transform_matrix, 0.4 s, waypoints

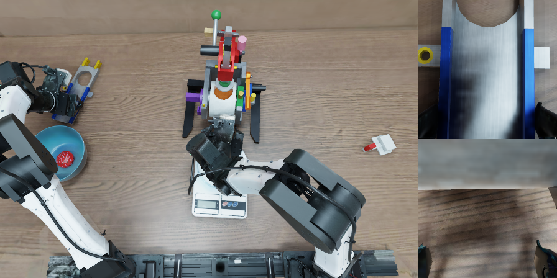R 376 -15 37, 84 -11 -53, -13 -99 1, 70. L 496 472 20, 45 -15 -88, -29 -96 2, 67. Camera 65 26 792, 35 0 -94, -3 -100 -1
right matrix: 0.525 -0.126 0.842 0.376 -0.059 -0.992 -0.111 -0.015 0.849 0.009 -0.528 0.037; gripper: 0.070
left matrix: 0.845 -0.289 0.451 0.496 -0.247 -0.957 -0.151 0.472 0.475 0.016 -0.880 0.020; gripper: 0.067

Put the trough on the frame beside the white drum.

right matrix: 0.613 -0.060 0.788 0.329 -0.125 -0.992 0.021 0.007 0.780 -0.111 -0.616 0.080
left matrix: 0.838 -0.282 0.467 0.496 -0.242 -0.959 -0.145 0.472 0.488 0.008 -0.873 0.056; gripper: 0.026
